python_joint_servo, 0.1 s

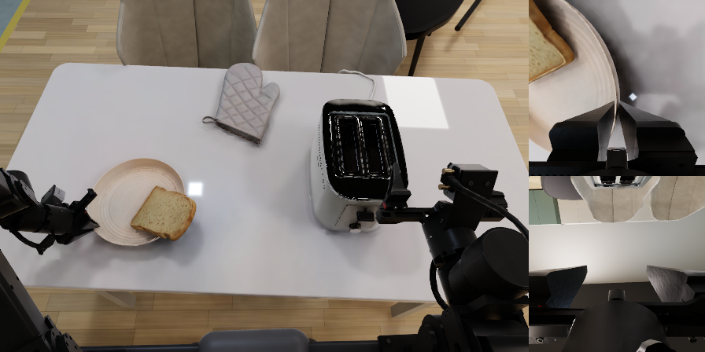R joints -3 1 0 -2 -2 1, 246 -256 356, 99 -2 -11, 2 100 4, 84. L joints 30 137 59 -8 29 -7, 311 363 35, 24 -35 -91, -56 71 -42, 6. Camera -7 4 791, 50 -4 -86, -5 -100 2
right.servo_j([-0.047, 0.018, -0.004, -0.031, -0.033, 0.015])
right.gripper.move(0.084)
left.servo_j([0.525, 2.399, 1.032, -0.144, 0.511, -0.127])
left.gripper.move(0.006)

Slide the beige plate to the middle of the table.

left.servo_j([0.444, 2.374, 1.017, -0.135, 0.515, -0.145])
left.gripper.move(0.000)
